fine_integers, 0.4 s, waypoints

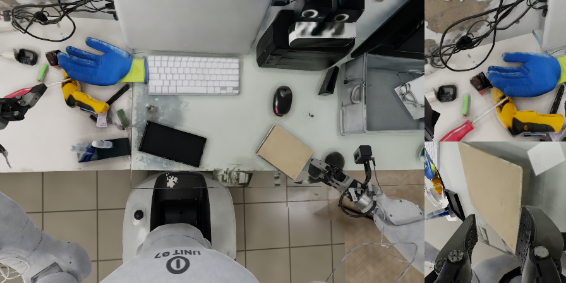R 255 -414 39, 57 63 -53, -36 -39 -85, 36. L 456 334 220, 92 -27 -27, -29 -96 -2, 120. Camera 302 -6 724, 3 -13 -99, 0 -99 13
25522,-41414,3881,-20139,7733,-4243,3645,45624,33422,21990,23535,-3711,17936,12020

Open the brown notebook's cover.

25740,-41352,2782,-20160,7744,-4261,3564,45624,33422,21990,23535,-3711,17936,12020
